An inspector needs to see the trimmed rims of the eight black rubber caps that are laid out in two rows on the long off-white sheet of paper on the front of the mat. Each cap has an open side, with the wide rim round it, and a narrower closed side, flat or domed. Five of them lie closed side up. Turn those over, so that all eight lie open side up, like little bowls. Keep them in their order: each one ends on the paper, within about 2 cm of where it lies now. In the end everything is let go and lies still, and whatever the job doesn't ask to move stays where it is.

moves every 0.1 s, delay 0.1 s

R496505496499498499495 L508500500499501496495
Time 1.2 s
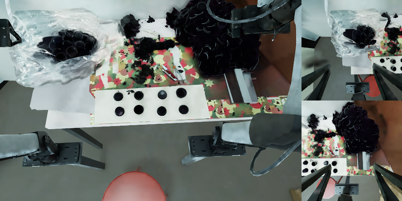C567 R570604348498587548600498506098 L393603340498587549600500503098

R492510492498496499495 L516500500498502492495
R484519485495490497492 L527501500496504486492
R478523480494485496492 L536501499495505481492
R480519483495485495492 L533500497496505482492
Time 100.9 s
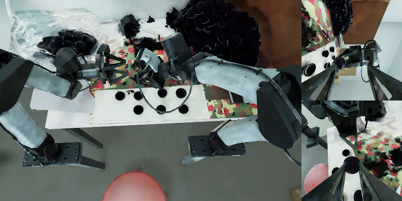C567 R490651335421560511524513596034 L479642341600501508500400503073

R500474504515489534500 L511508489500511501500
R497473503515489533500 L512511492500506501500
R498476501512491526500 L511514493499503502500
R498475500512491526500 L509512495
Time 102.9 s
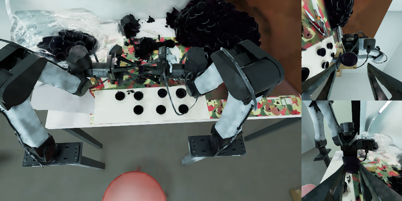C567 R491644340400503506506504600034 L488643338600501495501400502073

R503494495503499501500
R503494495503499501500
R503494495503499501500
R503494495503499502500
R503494495503499502500
R503494495503499502500
R503495495503500501500
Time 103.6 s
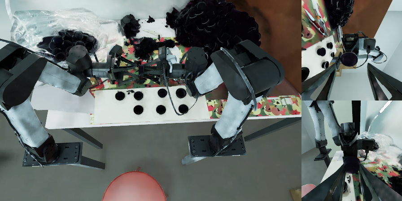C567 R491644339400502505505504600034 L488643338600501495501400502073

R503496495
R503496496
R503496496
R503495496
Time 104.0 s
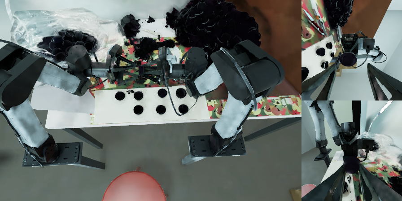C567 R491644339400502505505504600034 L487643338600500495500400501073

R503495496
R502494499503500501500 L507507502499499500500
R501494502503500501500 L514512505
R501494502503500501500 L518513505498498501500
R501494501503500501500 L520514504497498501500
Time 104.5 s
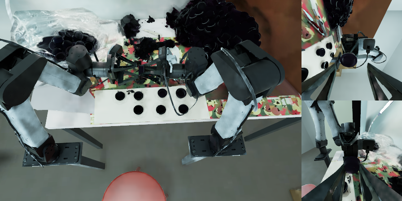C567 R491643339400502505505503600034 L489644339600500495500400502073

R501495500503500501500 L515510503498498501495
R501495500503500501500 L510509505498497501495
R501495500503500501500 L505505505500498501492
R501495500503500501500 L502501503501499500492
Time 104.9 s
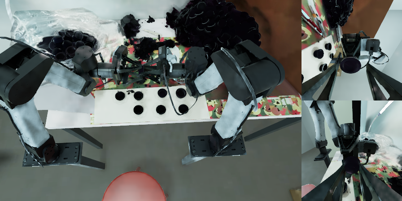C567 R491643340400502505505503600034 L492644338600500494500400502068

R501495500503500501500 L501501503501499500492
R501495500503500501500 L502501502501500500492
R501495500 L502501502501499500492
R500495500 L502501502501499500492
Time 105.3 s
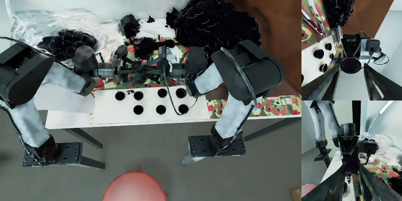C567 R491643340400502505505503600034 L492644338600500495500400502054

R500495499 L502501502501499500492
R500496499 L502501502501499500492
R500496500 L502501502501499500492
R500496500 L502501502501499500492
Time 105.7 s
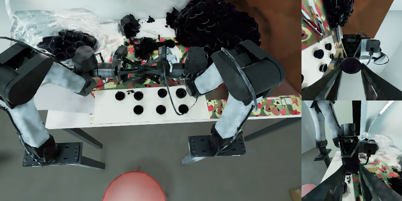C567 R491643339400502505505503600034 L492644338600500495500400502044

R500496500 L502501502501499500492
R500497500 L502501502501500500492
R500497500 L502501502501500500492
R500497500 L502501502501500500495
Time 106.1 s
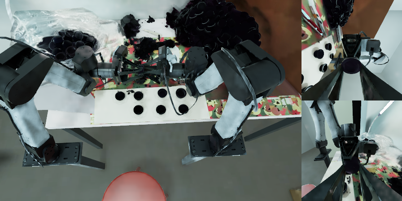C567 R491643339400502505505503600034 L492644338600500495500400502039

R500497500 L502501501501500500506
R500497500502500501522 L502501501
R500497500502500501522 L501501501
R500497500502500501514 L501502501
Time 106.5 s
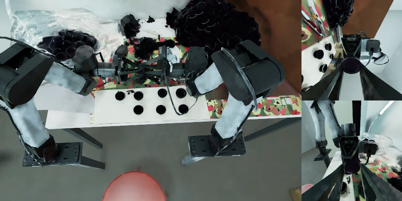C567 R491643340400501505505502600054 L493643338600500494500400501039

R500498500 L501503501
L501503501
L501503501
R502502499499500500519 L499504500501500504500
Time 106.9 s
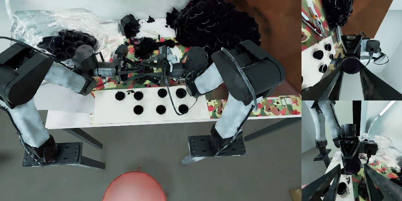C567 R491642340400501505505501600054 L493643339600500494500400501039

R503506499497500499519 L497505501501501507500
R506506498497500499510 L492504499503503514500
R510506498497501499500 L489501497506505519500
R513506498497501499500 L481506492507506524500
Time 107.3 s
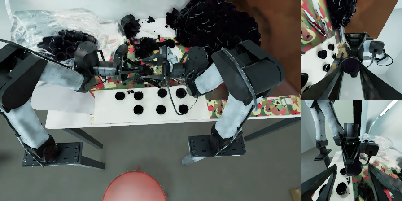C567 R492642340400501505505501600073 L492643340599510494510401497039

R514505497497501499500 L476516484505508527500
R513502496 L470533472501508530500
R513500496 L466540465499507532500
R513500496499501500500 L465539460500507532500
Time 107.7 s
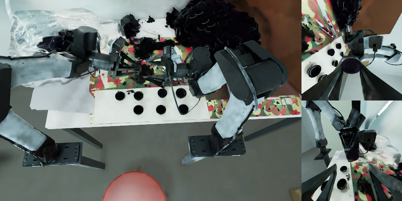C567 R496642340400501506506502600073 L487644337594534491532406486039

R513501496 L466534459502508531500
R513501495 L469531461504508530500
R512498496499501500500 L471530462505508529500
R512497496 L474530463505508529500
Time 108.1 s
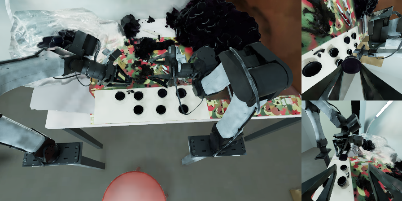C567 R499642340400501507507501600073 L479652329582556488553418480039

R511497495498501500500 L474532465505507529500
R509498496 L475536467505506530500
R507500496497501499500 L474540468504506530500
R505503497496501499500 L475540473504505531500
